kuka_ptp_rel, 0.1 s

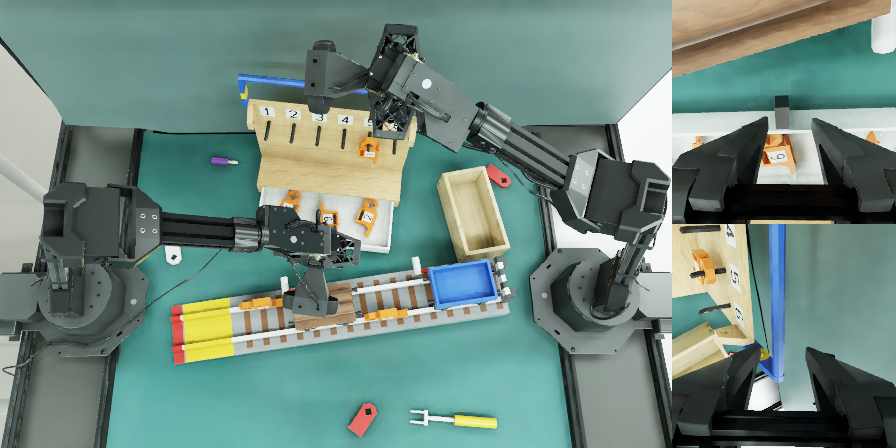R joints -21 19 -40 -31 98 -24, 263 -72 342, 50 -6 -86, 86 -10 51, 33. L joints 7 22 7 13 62 97, 88 45 57, 19 3 -98, 11 99 5, 32. Camera -198 26 1035, 33 -2 -94, -1 -100 1

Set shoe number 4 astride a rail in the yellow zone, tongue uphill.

R: GRIP(33.9)
L: PTP_REL {A1 -0.42, A2 0.26, A3 -3.93, A4 2.32, A5 5.02, A6 0.48}
L: GRIP(50.1)
